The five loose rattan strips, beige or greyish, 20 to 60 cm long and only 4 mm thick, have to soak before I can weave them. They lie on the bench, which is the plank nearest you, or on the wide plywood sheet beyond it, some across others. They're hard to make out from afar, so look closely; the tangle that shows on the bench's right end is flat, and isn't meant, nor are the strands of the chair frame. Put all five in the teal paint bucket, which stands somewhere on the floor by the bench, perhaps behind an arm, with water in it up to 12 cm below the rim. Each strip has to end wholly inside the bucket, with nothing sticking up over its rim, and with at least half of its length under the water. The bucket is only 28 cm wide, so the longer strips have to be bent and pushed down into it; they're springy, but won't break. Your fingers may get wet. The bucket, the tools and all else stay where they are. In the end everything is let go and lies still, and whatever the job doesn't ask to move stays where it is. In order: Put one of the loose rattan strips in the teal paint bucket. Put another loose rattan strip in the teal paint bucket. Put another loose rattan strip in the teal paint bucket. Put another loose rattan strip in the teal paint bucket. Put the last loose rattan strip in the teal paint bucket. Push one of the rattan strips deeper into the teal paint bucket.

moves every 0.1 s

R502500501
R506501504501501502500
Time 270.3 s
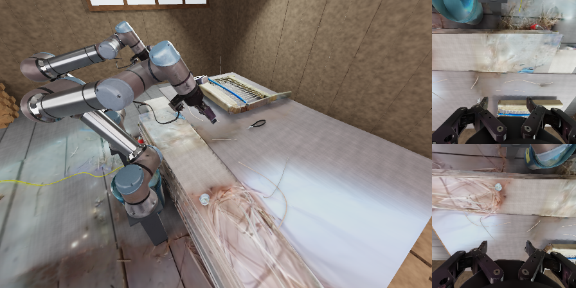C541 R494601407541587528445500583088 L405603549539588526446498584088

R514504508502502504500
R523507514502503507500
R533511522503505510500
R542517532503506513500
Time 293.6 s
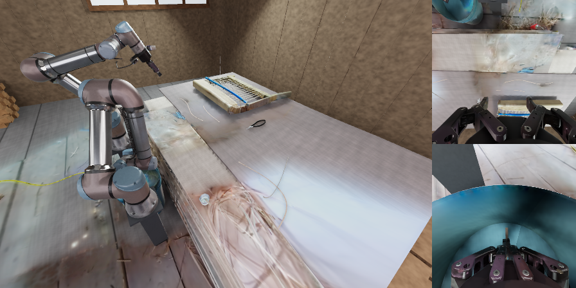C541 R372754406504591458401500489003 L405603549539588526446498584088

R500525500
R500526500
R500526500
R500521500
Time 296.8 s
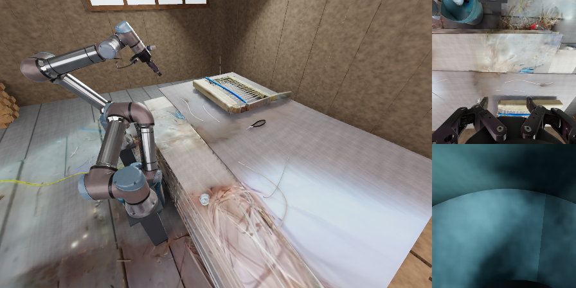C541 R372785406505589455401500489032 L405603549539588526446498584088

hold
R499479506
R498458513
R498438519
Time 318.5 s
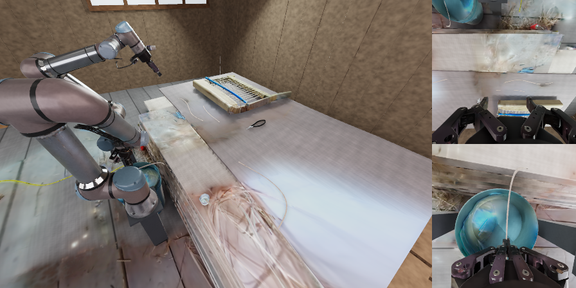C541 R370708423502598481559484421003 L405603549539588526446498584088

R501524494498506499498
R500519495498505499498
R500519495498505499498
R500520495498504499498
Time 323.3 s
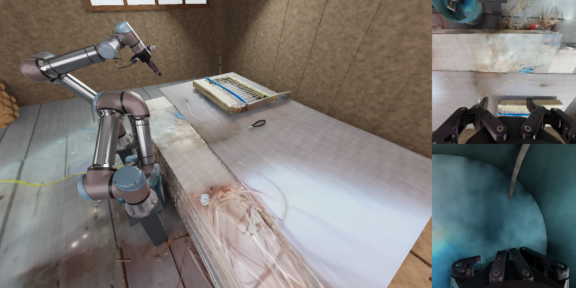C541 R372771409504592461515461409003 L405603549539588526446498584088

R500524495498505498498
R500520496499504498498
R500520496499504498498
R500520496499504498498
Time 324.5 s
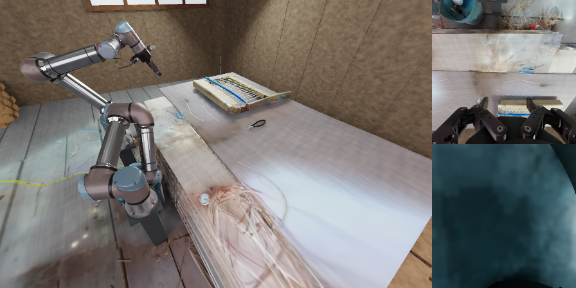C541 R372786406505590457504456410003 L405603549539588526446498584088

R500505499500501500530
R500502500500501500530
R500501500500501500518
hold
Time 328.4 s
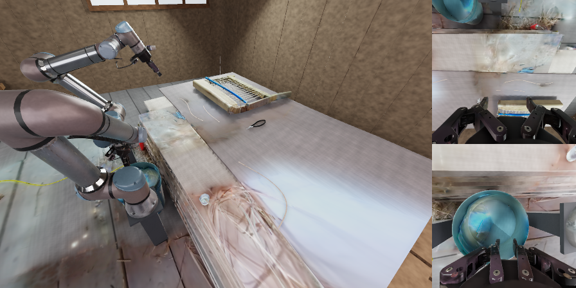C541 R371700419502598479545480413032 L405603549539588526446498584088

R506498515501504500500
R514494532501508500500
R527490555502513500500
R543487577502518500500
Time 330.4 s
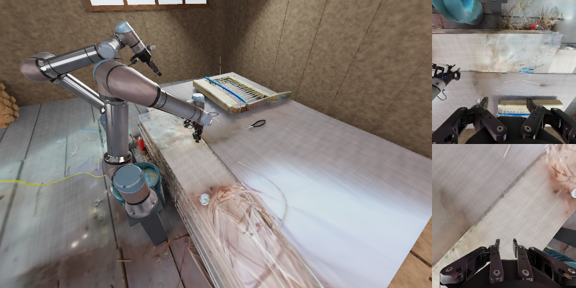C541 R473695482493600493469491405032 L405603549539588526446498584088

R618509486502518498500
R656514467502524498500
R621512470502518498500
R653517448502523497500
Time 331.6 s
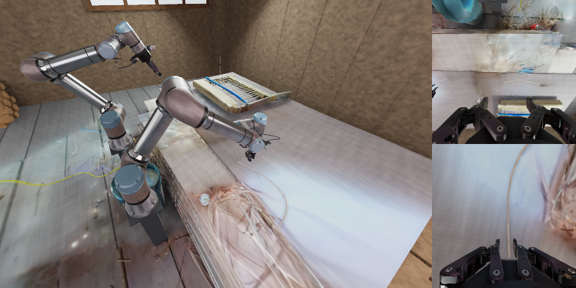C541 R561705446497600499428498431032 L405603549539588526446498584088

R592522401501518498500
R573518418501515498500
R569519415500514498500
R557517423500513499500
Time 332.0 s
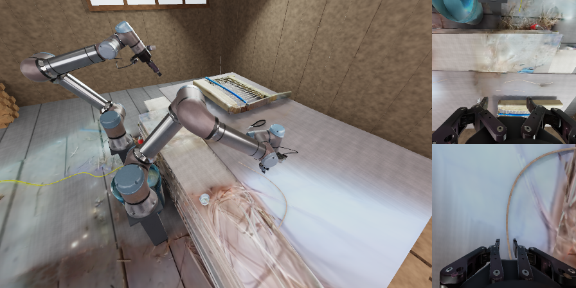C541 R580710425499600500419499441032 L405603549539588526446498584088

R545514436500510499500
R531510454500507499500
R517506471500504500500
R509503485
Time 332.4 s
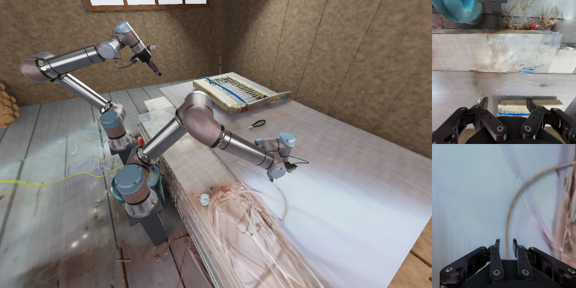C541 R589713413500600500415500447032 L405603549539588526446498584088

R504501492
R502501496
R500501498
hold
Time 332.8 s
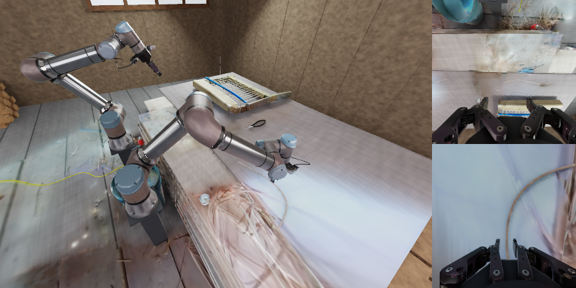C541 R590713412500600500415500447032 L405603549539588526446498584088

hold
hold
hold
R500501500500500500483
R500502500500500500483
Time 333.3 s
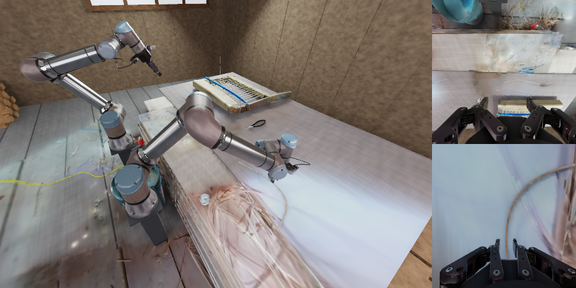C541 R589713411500600500415500447032 L405603549539588526446498584088

R500503500500500500483
R500503500
R500503500500500500495
R500504500
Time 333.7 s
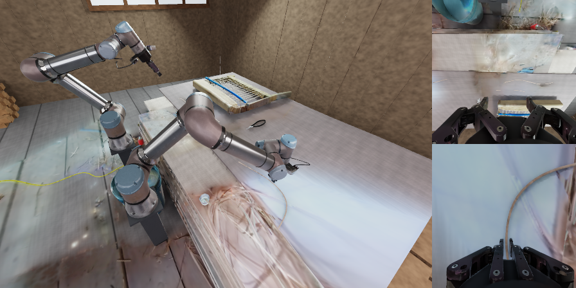C541 R589714411499600500415500447015 L405603549539588526446498584088

R499504499
R499504499
R499504499
R500503499
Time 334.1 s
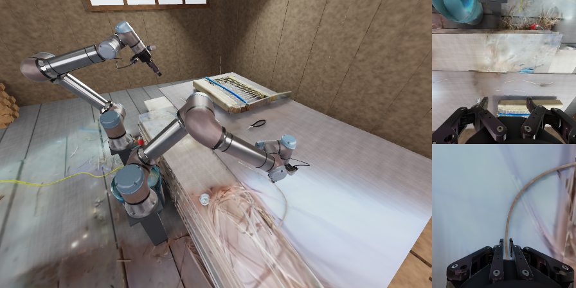C541 R589715411499600500415500447015 L405603549539588526446498584088

R500503500
R500503500
R500504500
R500504500
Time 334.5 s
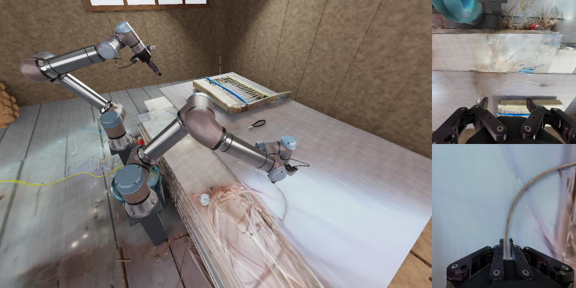C541 R589716411499600500415499447015 L405603549539588526446498584088

R500504500
R500504500
R500504500
R500504500
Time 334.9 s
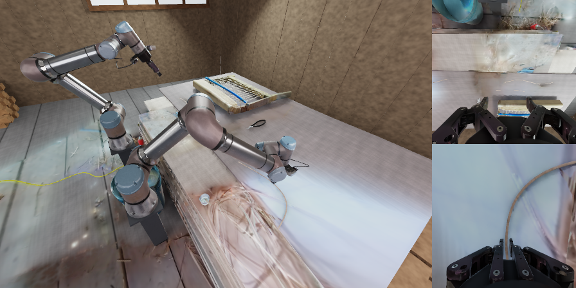C541 R589717411499600500415499447015 L405603549539588526446498584088

R500504500
R500504500
R499504500
R499504500
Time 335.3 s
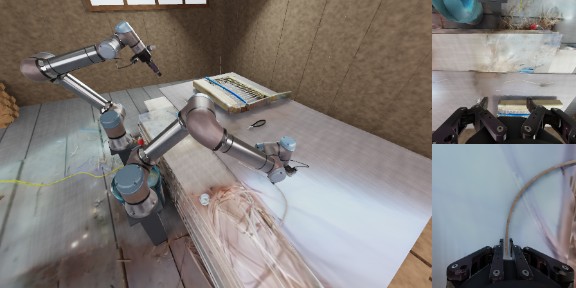C541 R589718411499600500415499447015 L405603549539588526446498584088

R499504500
R500504500
R500504500
R500504500
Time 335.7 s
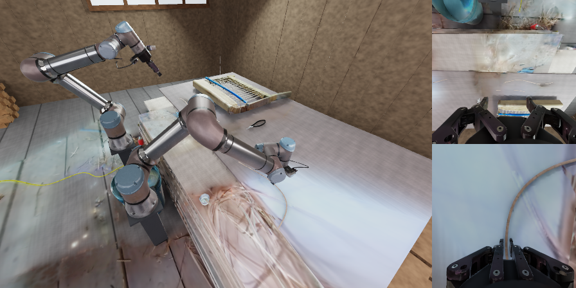C541 R589719411499600500415499447015 L405603549539588526446498584088

R500504500
R500504500
R500504500
R500504500
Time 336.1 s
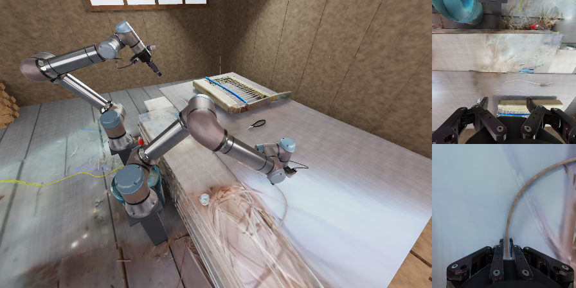C541 R589720411499600500415499447015 L405603549539588526446498584088

R500504500
R500504500
R500504500
R500504500
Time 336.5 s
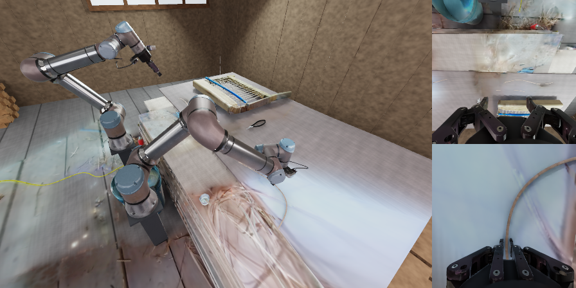C541 R590720411500600500415500447015 L405603549539588526446498584088

R500500500
hold
R499499500
R499498500
R499497500
R499496500
R499496500
R500495500
R500495500
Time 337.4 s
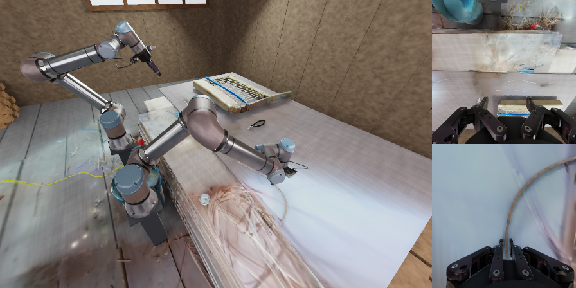C541 R589720411499600500415499447016 L405603549539588526446498584088

R501495500500500500485
R501495500500500499485
R501495500500500499485
R502496500
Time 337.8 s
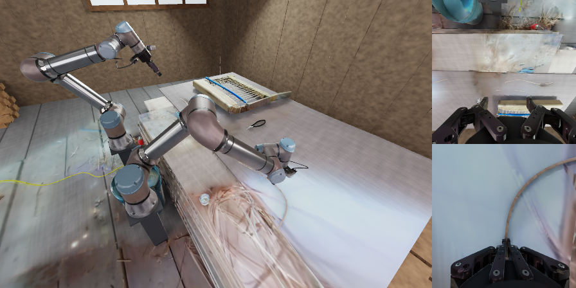C541 R589719411499600500415499447003 L405603549539588526446498584088

R501497500
hold
hold
hold
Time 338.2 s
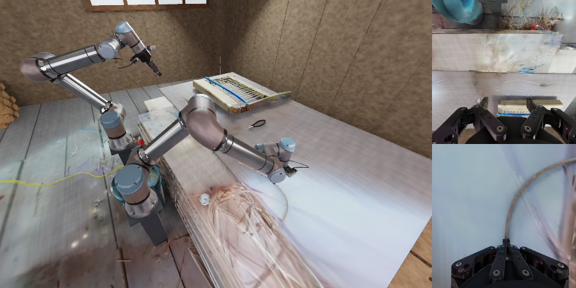C541 R590719411500600500415500447003 L405603549539588526446498584088

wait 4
R499480502
R498459503500502500498
R493440510500506500498
R490427517500510500498
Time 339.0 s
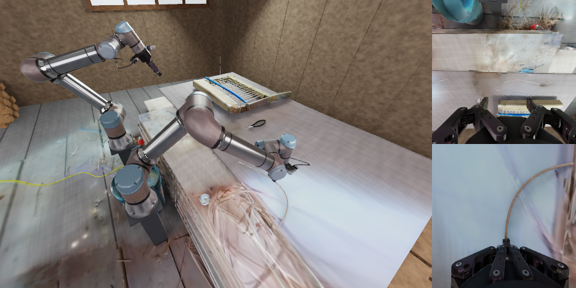C541 R589711412500600500414500449003 L405603549539588526446498584088

R485424525500515500498
R481423532500518500498
R478424536500521500498
R476424539500522500498
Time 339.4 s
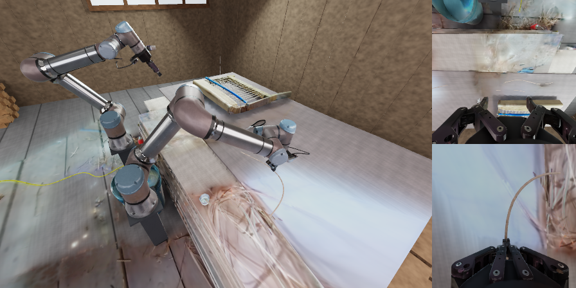C541 R585694419499600500408499461003 L405603549539588526446498584088

R474425540500523500498
R474425541500523500498
R480443532500518500498
R486460522500512500498
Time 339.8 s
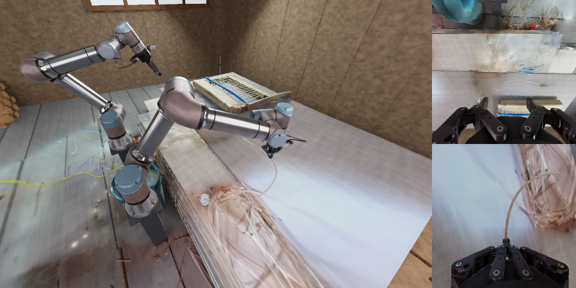C541 R579677428499600500402499478003 L405603549539588526446498584088

R492476513500507500498
R496487507500504500498
R498493504
R499496502
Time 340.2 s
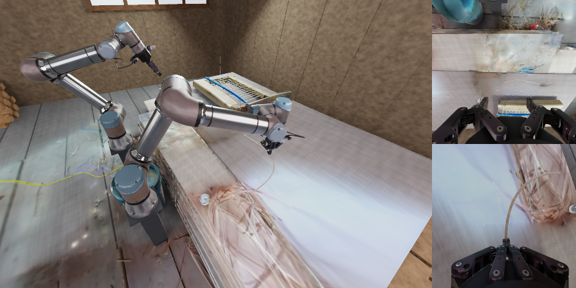C541 R578673430499600500402499483003 L405603549539588526446498584088

R500498501
hold
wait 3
R498501503
R491501511
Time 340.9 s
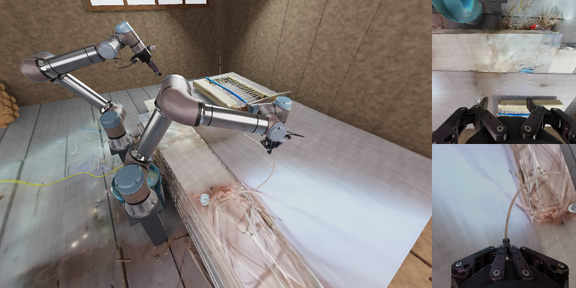C541 R577672430499600500401499483003 L405603549539588526446498584088

R480501524500501500498
R465502539500502500498
R448503555500504501498
R430503568500505501498
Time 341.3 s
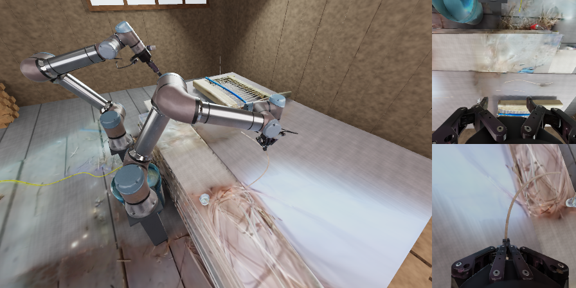C541 R570673439499600500401499485003 L405603549539588526446498584088

R412504579499507502498
R394505587499508502498
R413505568499506502498
R400506569499507502498
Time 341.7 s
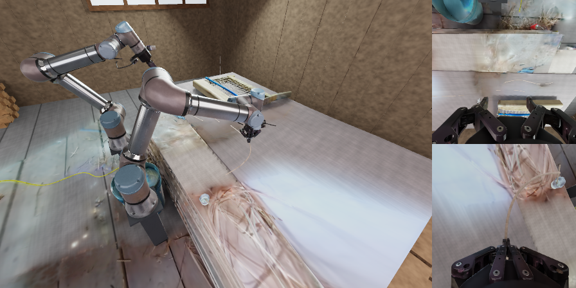C541 R549673458498600499401498490003 L405603549539588526446498584088

R384507568498508502498
R405506553498506501498
R385508555498507501498
R367510552497508501498
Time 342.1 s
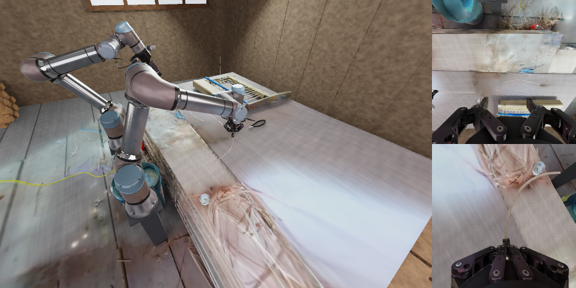C541 R524675473496600498400496496003 L405603549539588526446498584088

R390509540498507501498
R370511536497508501498
R354513529496509501498
R381511520497508501498
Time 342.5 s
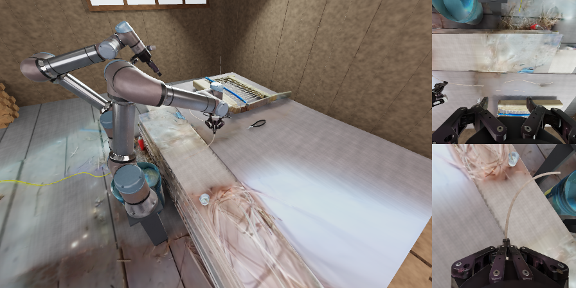C541 R494677483495600496400496502003 L405603549539588526446498584088

R364513512496509500498
R400510505497506500498
R380513497497508500498
R363516486496509499498
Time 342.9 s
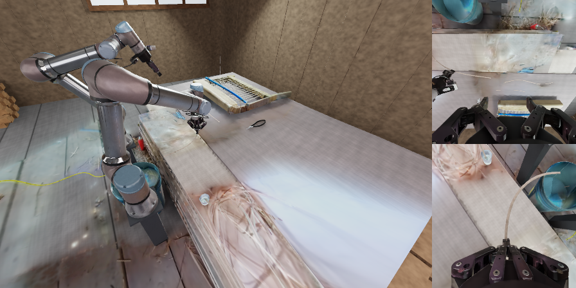C541 R465680485495600494400496509003 L405603549539588526446498584088

R387514486497507499498
R373517474496508499498
R368520461496509498498
R395516465497507499498
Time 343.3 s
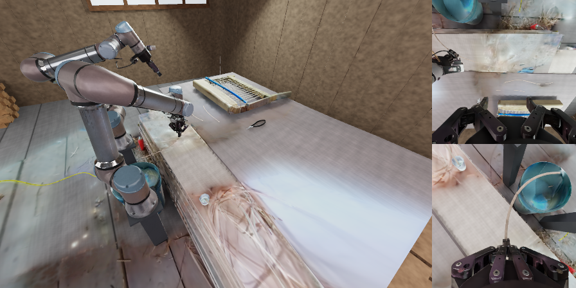C541 R435683480496599491401497516003 L405603549539588526446498584088

R388519453496508498498
R387521441496509498498
R411517450497507498498
R408520439496508497498
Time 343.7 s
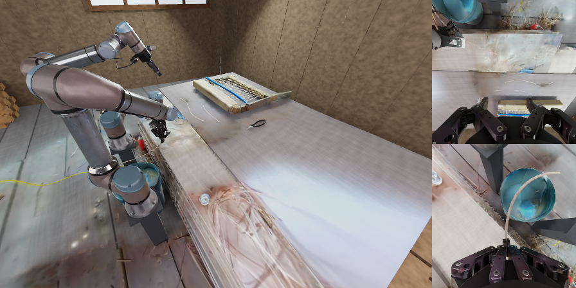C541 R409687469496599488402499522003 L405603549539588526446498584088

R412522430496508497498
R412524420496508496498
R416525413496509496498
R425525411497508495498
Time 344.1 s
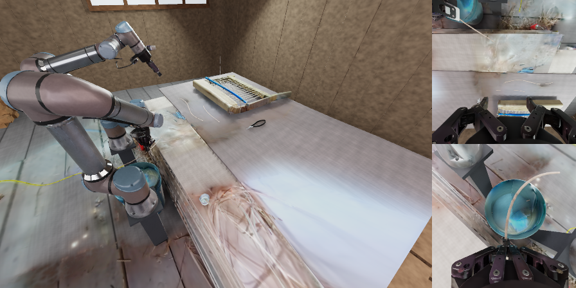C541 R388693452498599486404503529003 L405603549539588526446498584088

R437524415497508496498
R449522422498507496498
R461519432498506496498
R471515444498505497498
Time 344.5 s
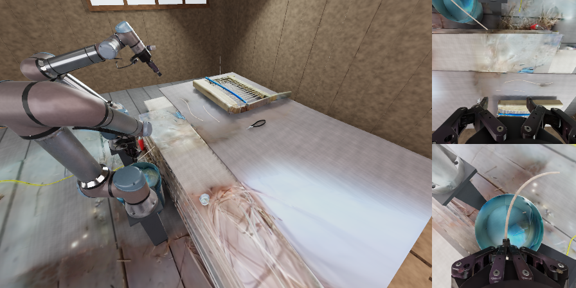C541 R374698433501599484406506534003 L405603549539588526446498584088

R481511459499503498498
R489508473
R494505484
R497503491
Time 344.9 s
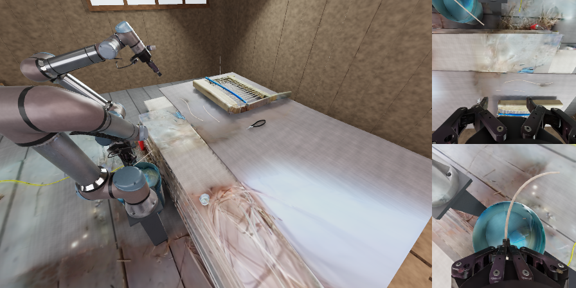C541 R371700425502599483407508536003 L405603549539588526446498584088

R499502495
R499501497
hold
hold
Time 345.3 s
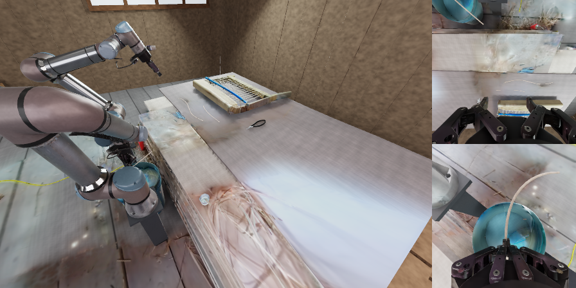C541 R370700424502599483407508536002 L405603549539588526446498584088

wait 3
R501506500
R501512500
R501518499499500500498
R501522498
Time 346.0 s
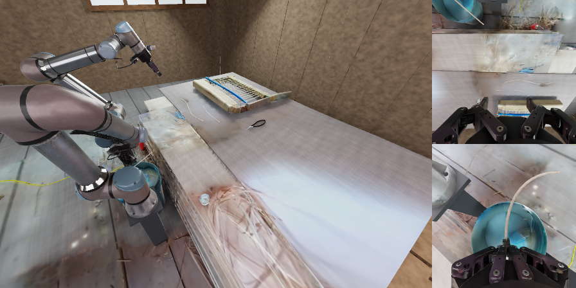C541 R370702424502599483407508536002 L405603549539588526446498584088

R501524497
R501525497
R500525497499500500498
R500524497
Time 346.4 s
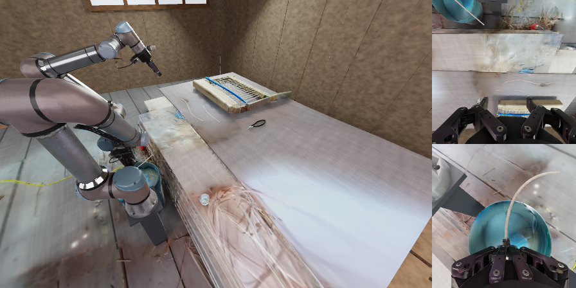C541 R370708424502598482407508536002 L405603549539588526446498584088

R500524497
R500524497499500499498
R501524497
R501525497498500499498
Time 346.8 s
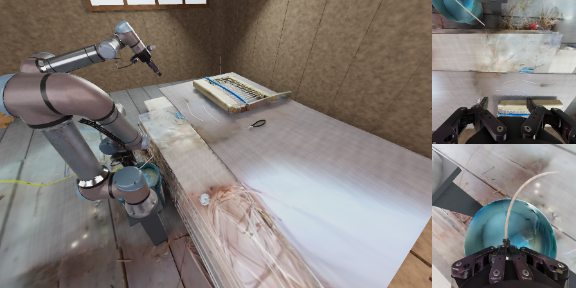C541 R370714423502598482407509536002 L405603549539588526446498584088

R501525497
R501525497
R501525496
R501524496
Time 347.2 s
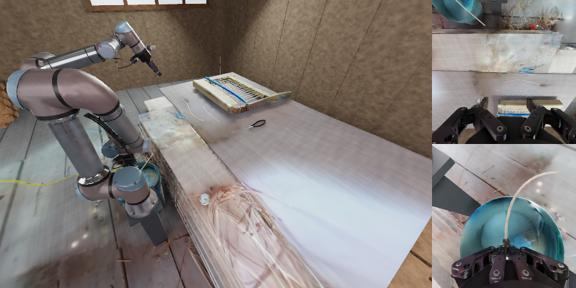C541 R370719423502598481407510536002 L405603549539588526446498584088

R501524496
R501524497
R501525497499500500498
R501525497
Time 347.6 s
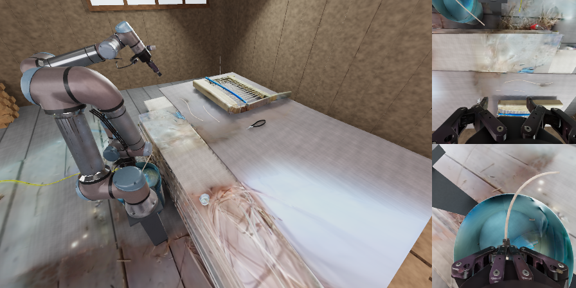C541 R371725422503598480407510536002 L405603549539588526446498584088

R501525497
R501525497
R501525497498500500498
R501524497
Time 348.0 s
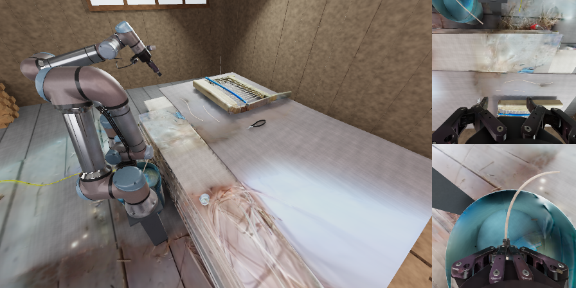C541 R371731421503598479407510536002 L405603549539588526446498584088

R501524497
R500525497
R500525498
R500525498
